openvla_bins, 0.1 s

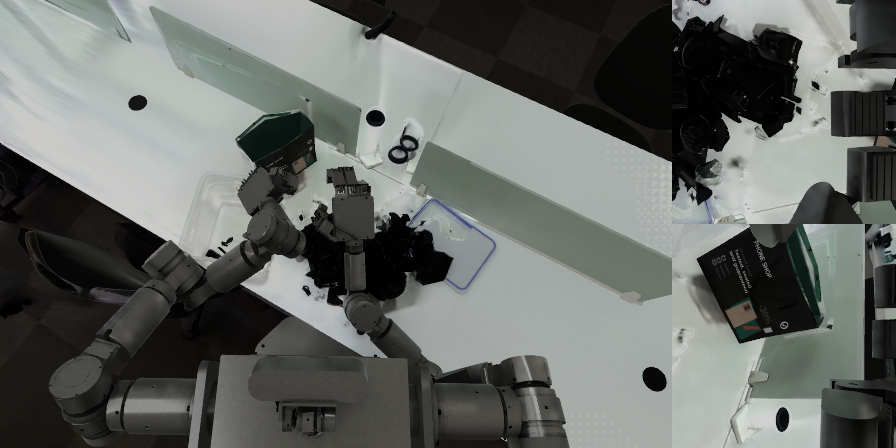R -14 -76 1076, -44 -31 84, -48 87 7, 53, tips -59 -60 140, -72 -120 139, -48 -139 137, -6 -90 63. L -132 -89 1130, 69 14 71, -69 -18 70, 3, tips -58 99 110, -55 110 110, -27 121 112, -11 105 33. Camera 1348, 1 -35 -94

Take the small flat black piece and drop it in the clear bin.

128 128 128 128 128 128 116 128 128 128 128 128 128 128 128 128 128 128 128 89 131 144 136 94 145 4 128 128 128 128 128 128 128 128 128 128 128 128
